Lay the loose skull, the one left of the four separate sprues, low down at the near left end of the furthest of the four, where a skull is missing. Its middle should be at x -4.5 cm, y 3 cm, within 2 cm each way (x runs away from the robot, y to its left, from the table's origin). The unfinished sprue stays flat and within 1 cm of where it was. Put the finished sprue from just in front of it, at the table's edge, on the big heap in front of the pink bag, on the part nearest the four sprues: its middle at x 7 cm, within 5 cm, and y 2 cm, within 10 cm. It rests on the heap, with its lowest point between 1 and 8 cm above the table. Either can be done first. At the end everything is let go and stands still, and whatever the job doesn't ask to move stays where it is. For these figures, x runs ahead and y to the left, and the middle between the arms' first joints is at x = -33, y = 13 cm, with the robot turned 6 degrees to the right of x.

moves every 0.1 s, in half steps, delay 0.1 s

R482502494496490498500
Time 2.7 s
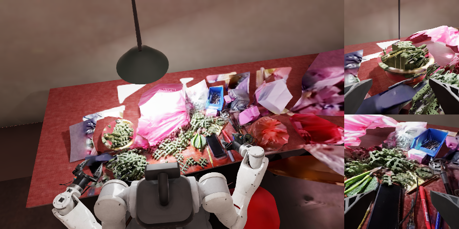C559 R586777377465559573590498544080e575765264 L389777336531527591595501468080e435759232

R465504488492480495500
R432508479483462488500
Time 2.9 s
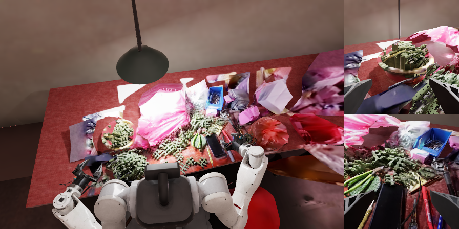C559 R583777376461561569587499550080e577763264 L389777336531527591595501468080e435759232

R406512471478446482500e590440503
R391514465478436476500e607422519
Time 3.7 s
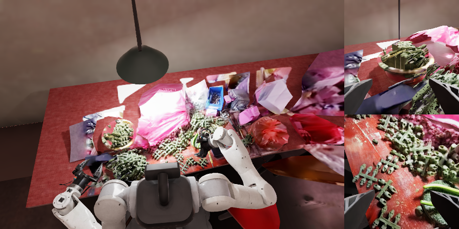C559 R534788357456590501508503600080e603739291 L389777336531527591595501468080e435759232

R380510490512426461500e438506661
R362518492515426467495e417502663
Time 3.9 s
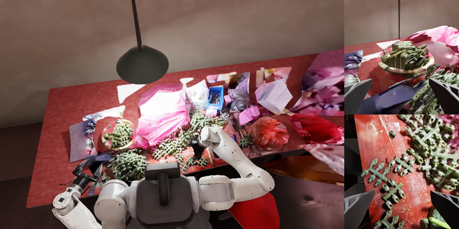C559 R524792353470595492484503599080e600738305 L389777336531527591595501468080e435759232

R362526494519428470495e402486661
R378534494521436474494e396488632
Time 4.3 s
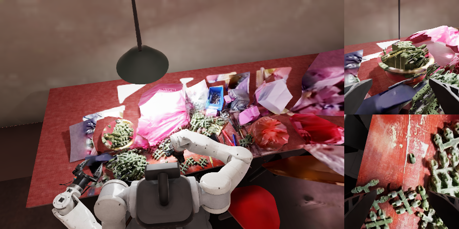C559 R502802350493600495443500582072e581739329 L389777336531527591595501468080e435759232

R427536485509464489500
R449526489507476493500e443482543
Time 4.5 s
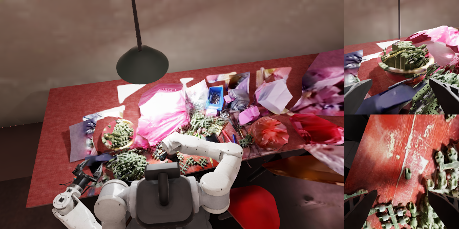C559 R495806348498600498433500574072e573739334 L389777336531527591595501468080e435759232

R465514492507484495500e460472536
R485500509506494497500
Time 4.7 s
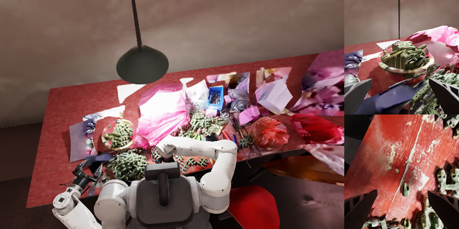C559 R492808347500600499429501570072e569738337 L389777336531527591595501468080e435759232

R491496507
R498498504
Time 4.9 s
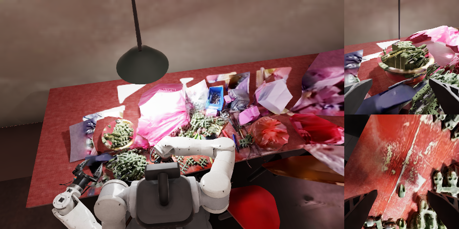C559 R491808347500600500428500569072e568737338 L389777336531527591595501468080e435759232

hold
hold
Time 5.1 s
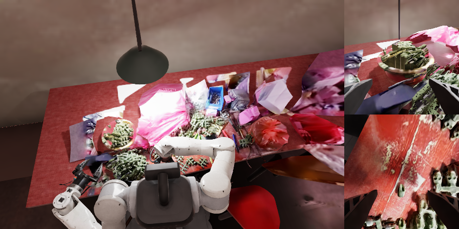C559 R491808347500600500428500569072e568737338 L389777336531527591595501468080e435759232

R500508502500500500460
R502518500500502500460
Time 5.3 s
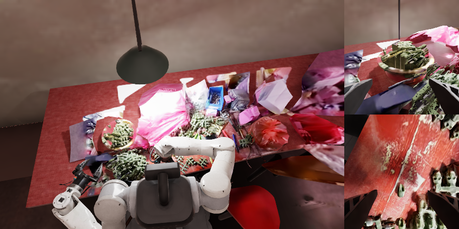C559 R490808348500600501428500570058e568737338 L389777336531527591595501468080e435759232

R504524496500502500474
R504526496500502500492e499484510
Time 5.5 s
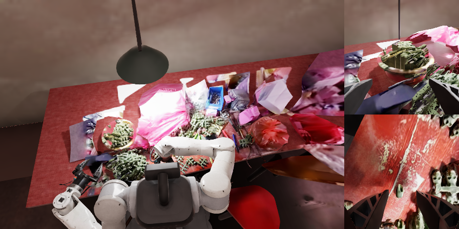C559 R490810348500600501429499570033e568737338 L389777336531527591595501468080e435759232

R504524496e499476514
R505514511
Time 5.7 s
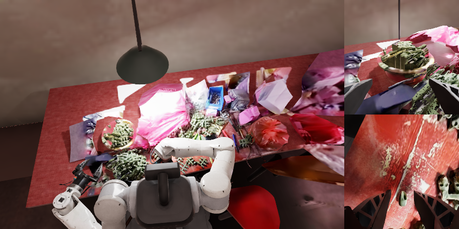C559 R491813347500600500429500570032e568736339 L389777336531527591595501468080e435759232

R501508506502500500476
R500504500500500500476
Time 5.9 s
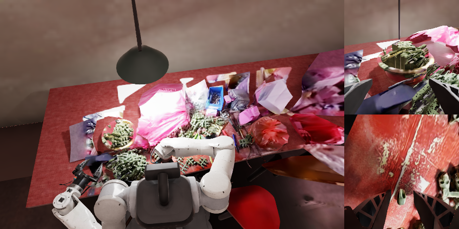C559 R491814348500600501429499571020e568735339 L389777336531527591595501468080e435759232

R502502498498500500488
R502502496
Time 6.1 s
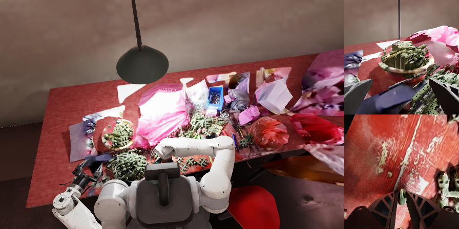C559 R491814348500600501429499571011e568735339 L389777336531527591595501468080e435759232

hold
hold
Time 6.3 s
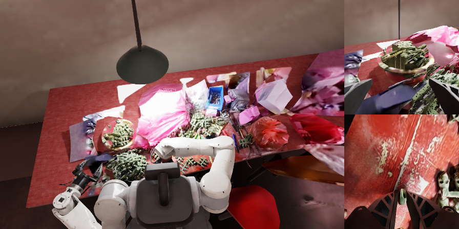C559 R491814348500600500429500571011e568735339 L389777336531527591595501468080e435759232

R502498498
R502492498
R502480498e500470516
R502468502e502458520
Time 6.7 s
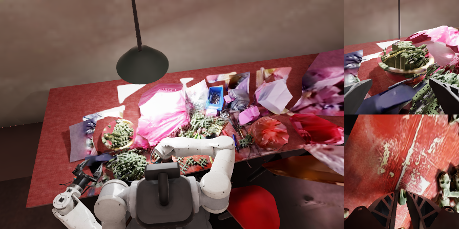C559 R491813346500600498429501570011e568733340 L389777336531527591595501468080e435759232

R507468515
R509478511
